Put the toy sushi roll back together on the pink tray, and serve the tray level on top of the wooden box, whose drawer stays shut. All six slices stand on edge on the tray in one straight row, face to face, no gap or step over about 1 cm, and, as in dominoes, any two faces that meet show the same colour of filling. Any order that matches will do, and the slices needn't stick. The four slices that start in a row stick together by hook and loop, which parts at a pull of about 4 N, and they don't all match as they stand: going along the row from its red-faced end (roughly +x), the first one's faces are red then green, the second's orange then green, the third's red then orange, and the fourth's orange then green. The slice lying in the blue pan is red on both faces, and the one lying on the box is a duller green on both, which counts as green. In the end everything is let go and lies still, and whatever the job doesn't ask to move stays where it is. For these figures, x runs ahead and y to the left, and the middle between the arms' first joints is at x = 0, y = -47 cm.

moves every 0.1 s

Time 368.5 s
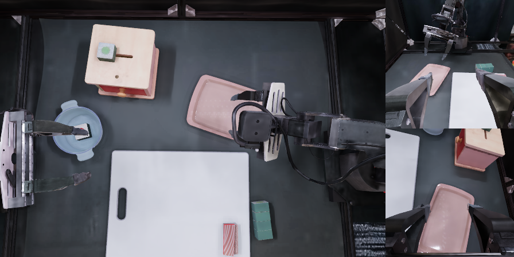C581 R526647282439575525496528404060 L461615259600506507507498400060

R504503488502494497500 L499505510496496504500
R508507477503489493500 L499510521492492509500
R510509466505484490500 L499511530489488512500
R510509462505482488500 L500506533489487511500
R511510462505481488500 L500506531489487511500
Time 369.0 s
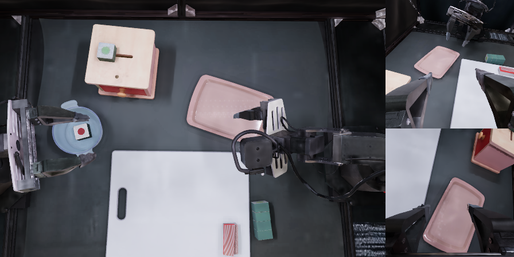C581 R530650271445581518517533407060 L460621268595523519522487403060

R512509463505481488500 L500506531489486511500
R511509465505482489500 L500506531489485511500
R511509465505481488500 L501506530489485511500
R511508466506481488500 L501505529491484511500
R510508467506481489500 L501505530493484511500
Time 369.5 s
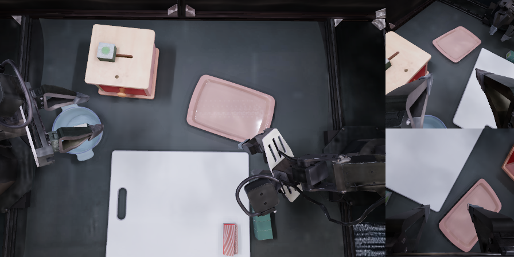C581 R537655256457589511548534419060 L458628280583545532547474415060

R507506467505481490500 L500504531497484511500
R506505467505481490500 L500504531497483511500
R506504468505481490500 L500503531497482510500
R506504468506481490500 L500502531498482509500
R506504468506481490500 L500503530499482508500
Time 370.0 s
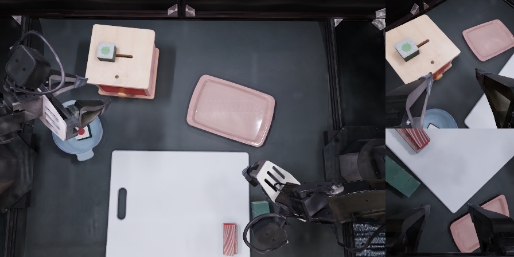C581 R542659243469595509574529439060 L457634292563562548572478434060

R506504468506481490500 L500502530499481508500
R506504468505481489500 L501502530501481508500
R506504468505481489500 L500502530502481507500
R506504468506481490500 L500502529505481507500
R506504468506480490500 L501501528506481506500
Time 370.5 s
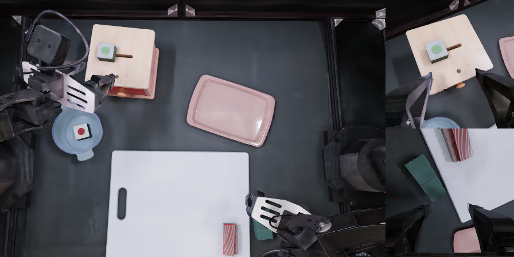C581 R546663231484598511592519465060 L455639305536569563591489459060

R506504468506480490500 L502500527508481505500
R506504468505481490500 L502500527509482505500
R503501478503488494500 L503496518507489503500
R503501480503489495500 L503495516507491501500
R502500481503489495500 L503495516508490500500
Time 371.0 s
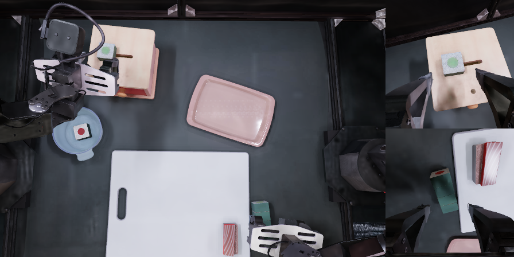C581 R550666221494599516599508487060 L454643314516566574598499480060

R503500479503488495500 L503495516508490501500
R502499484502491496500 L504492511507494500500
R501498486502493497500 L504491506505498499500
R501499488502493498500 L504489502503500498500
R501498487501493498500 L504489502502500498500
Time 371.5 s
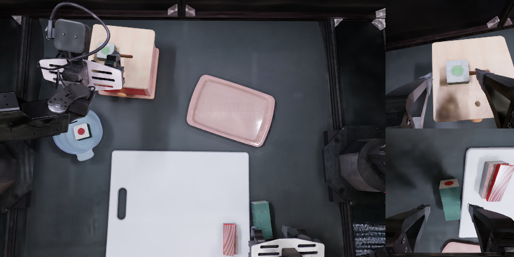C581 R551668216498598519600502499060 L454644317509562578599502487060

R500498487501493498500 L504490501
R500498488501494498500 L504489501
R501498489501494498500 L503492500
R501497490501494498500 L502493500
R499496492500496499500 L501495501
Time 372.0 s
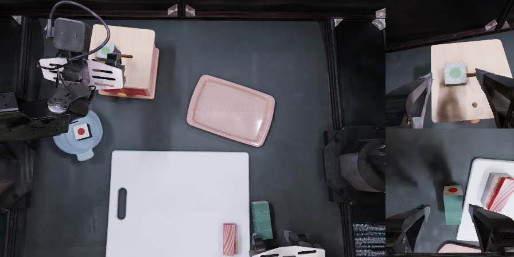C581 R553668213500598522600498506060 L455643317509561579599501487060

R498496494 L500496501
R498496496
R498496496
R498496496
R498495496
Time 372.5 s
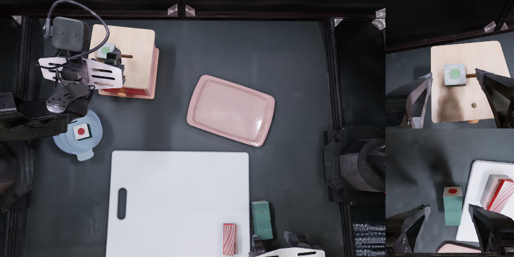C581 R552668212501598522600498506060 L455642317510561579599501487060

R499496497
R499497498
R499498499
hold
hold
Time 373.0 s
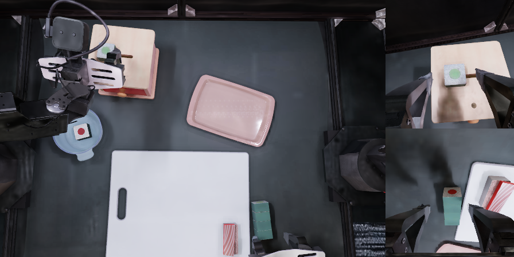C581 R552668211500598521600498508060 L455642317510561579599501487060

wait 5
L501509504
L503519507501499499500
L502528509
L499533510
L496525507
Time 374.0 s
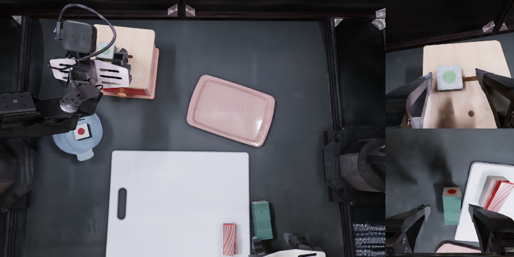C581 R552667211500598521600498508060 L457648320511559580599498487060

L494516504
L494509501
L494508500
L494508500
L494508500
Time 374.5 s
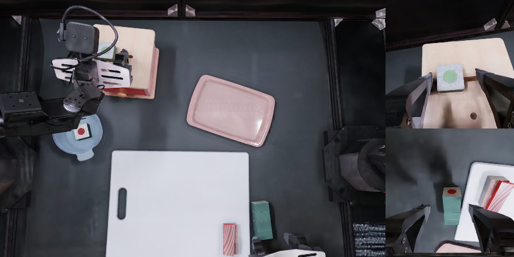C581 R552667211500598521600498508060 L457650320511559580599499487060

L495506501499499501460
L497503501499500501460
L498502500499500501460
L499502499499500500465
L499501500500500500465
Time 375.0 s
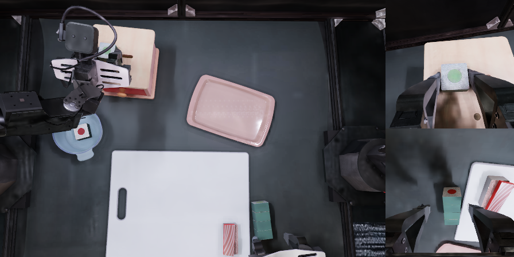C581 R552667211500598521600498508060 L456651320510560579599500487036

L499501500500500500465
L501489499
L502477498
L513472495497497494490
L525469493494494486490
L533475490491493482490
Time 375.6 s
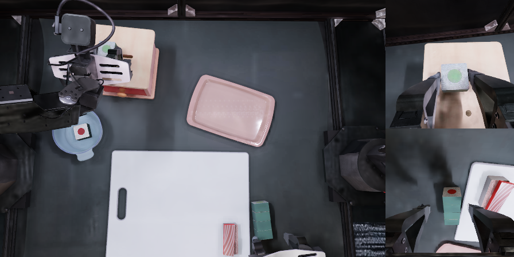C581 R552667211500598521600498508060 L458646319509564576600494494036

L538478487490493481490
L541480486489494480490
L542482485488494481490
L542484485488494481490
L542484484487493482490
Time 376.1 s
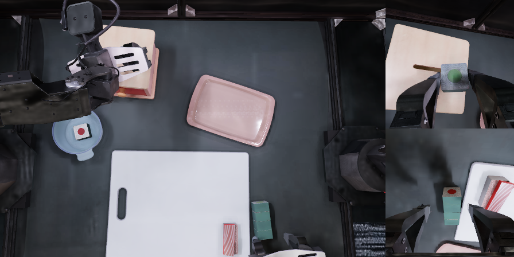C581 R552667211500598521600498508060 L472641314518574565595469510036

L543484484487493482490
L544485484486493482490
L544488483485494483490
L545489483485494484490
L545492484484493485490
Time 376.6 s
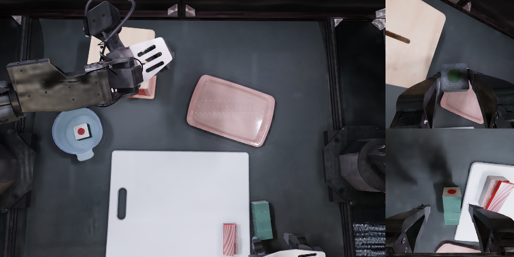C581 R552667211500598521600498508060 L488640308527582550583454530036

L544495484484493485490
L544498484483493486490
L544499486483492486490
L543502487482491487490
L541504487482491488490
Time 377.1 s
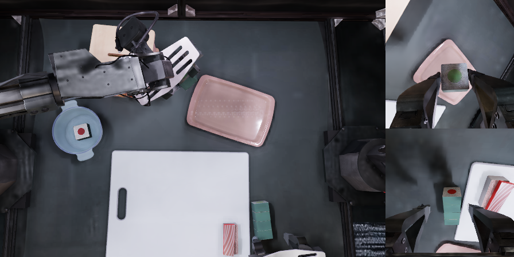C581 R552667211500598521600498508060 L504646301536588531570453553036

L540505488482492489490
L540505488482491489490
L539507489482491490490
L539507488482491490490
L538509489481490490490
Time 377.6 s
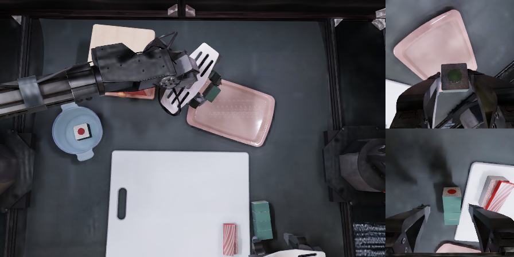C581 R552667211500598521600498508060 L518656296542590511557465574036

L537509489481490491490
L537509490481489491490
L537508489482490491490
L527499493488493493490
L525496494490494493490
